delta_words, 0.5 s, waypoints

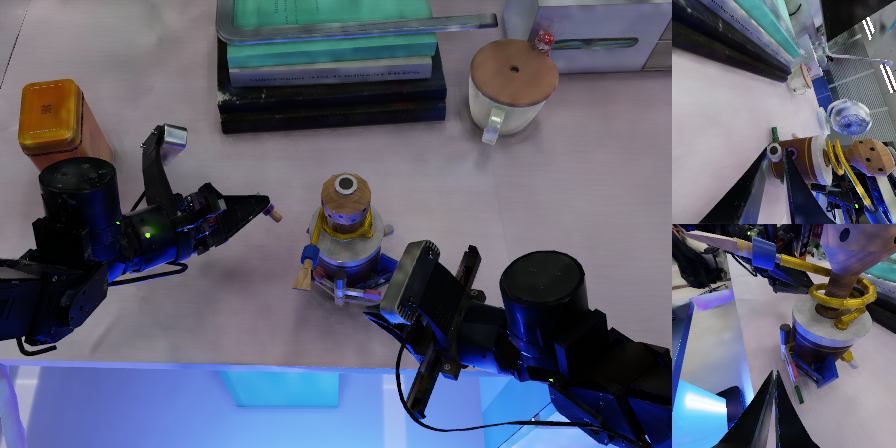R 37 618 233, -82 45 36, 41 0 91, 3. L -89 600 347, 79 34 50, 50 -84 -23, 13. Camera 682, -1 88 48, 100 1 0

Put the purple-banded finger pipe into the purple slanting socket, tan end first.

R right 0 tipaway 0 close 1 L right 29 up 6 near 6 tipaway 5 cw 3 tipright 1 close 7
